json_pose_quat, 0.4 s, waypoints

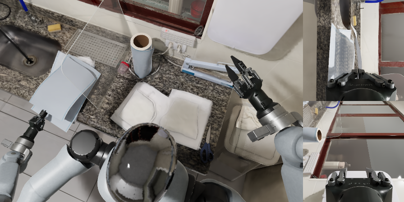R 396 -124 504, 63 77 0, 0 0 100, 50. L 113 603 75, 98 10 -14, 14 -1 99, 4. Camera -45 -36 1076, 36 15 -92, 38 -92 0
{"right": {"position": [0.396, -0.124, 0.504], "rotation": [0.239, 0.238, 0.666, 0.666], "gripper": 0.050}, "left": {"position": [0.113, 0.603, 0.075], "rotation": [0.434, 0.511, 0.556, 0.492], "gripper": 0.004}}

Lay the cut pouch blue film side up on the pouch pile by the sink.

{"right": {"position": [0.396, -0.125, 0.504], "rotation": [0.238, 0.240, 0.666, 0.665], "gripper": 0.051}, "left": {"position": [0.113, 0.599, 0.070], "rotation": [0.437, 0.509, 0.557, 0.490], "gripper": 0.000}}
